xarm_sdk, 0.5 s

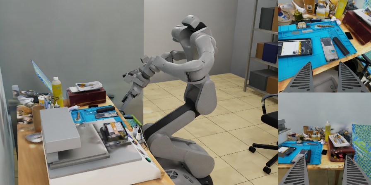R 356 -252 178, 93 1 -35, 1 -100 0, 119. L 465 17 99, 49 -31 -81, -36 -92 14, 85. Camera 952 1694 814, -31 -89 -34, -94 33 0
right.set_servo_cartesian([356.1, -251.7, 177.7, 179.7, -69.2, 1.1])
right.set_gripper_position(842)
left.set_servo_cartesian([465.0, 17.5, 98.7, 170.4, -34.4, -16.1])
left.set_gripper_position(599)

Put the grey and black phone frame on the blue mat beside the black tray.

left.set_servo_cartesian([529.4, -28.1, 86.4, 178.3, -26.0, -15.5])
left.set_gripper_position(608)
